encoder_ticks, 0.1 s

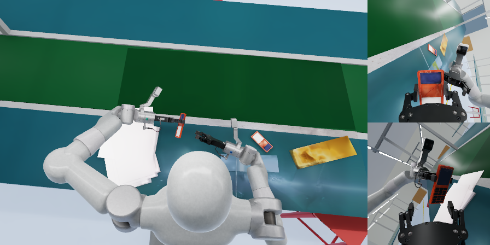R joints -6 23 -13 -94 61 36 53, 364 -18 206, 29 94 16, 57 -4 -82, 71. L joints -70 56 95 -87 -114 38 -30, 432 78 203, 10 -91 -41, -37 -42 83, 52. Camera -30 51 1308, 38 0 -92, 5 -100 2
1983,2312,1895,981,2745,2461,2646,71,1247,2680,3128,1061,755,2481,1709,52

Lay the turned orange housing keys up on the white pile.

1950,2283,1897,983,2772,2466,2640,71,1274,2710,3125,1030,743,2452,1672,38
